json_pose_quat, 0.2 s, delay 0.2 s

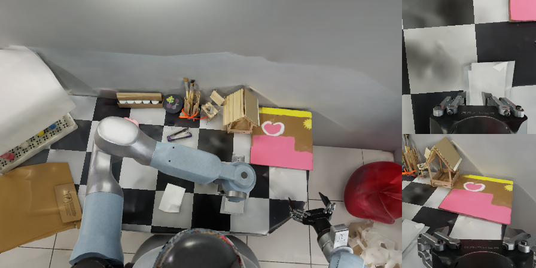R 291 -339 125, 77 19 -61, 25 -97 0, 104. L 287 -98 25, 0 0 -100, -9 -100 0, 29. Camera 79 8 1233, 34 1 -94, 7 -100 2
{"right": {"position": [0.291, -0.339, 0.125], "rotation": [0.054, -0.889, -0.111, -0.441], "gripper": 0.104}, "left": {"position": [0.287, -0.098, 0.025], "rotation": [0.001, 0.999, -0.043, 0.002], "gripper": 0.029}}

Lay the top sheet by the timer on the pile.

{"left": {"position": [0.287, -0.098, 0.039], "rotation": [0.001, 0.999, -0.044, 0.002], "gripper": 0.030}}
